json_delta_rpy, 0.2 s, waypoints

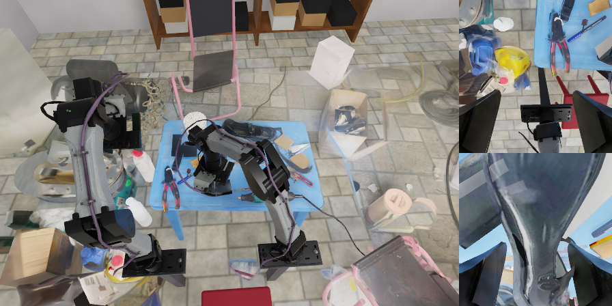R 316 0 43, -10 0 -100, 40 92 -4, 72. L 275 273 294, 43 -3 -90, -2 -100 3, 87. Camera -181 -24 940, 54 -2 -84, -6 -100 -1

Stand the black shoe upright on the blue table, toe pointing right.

{"right": {"position": {"x": 0.4, "y": 0.3, "z": 0.0}, "rotation": {"roll": 0.1, "pitch": 0.0, "yaw": -0.1}, "grip": 0.78}, "left": {"position": {"x": -0.1, "y": -0.1, "z": 0.0}}}
